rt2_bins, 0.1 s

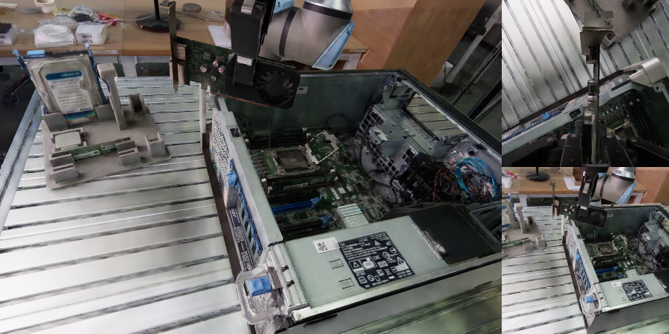R 386 -173 261, -3 -4 -100, -89 46 1, 16. Camera 685 -276 415, -64 28 -72, 28 95 13

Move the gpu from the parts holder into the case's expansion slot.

0 135 142 129 129 128 141 254
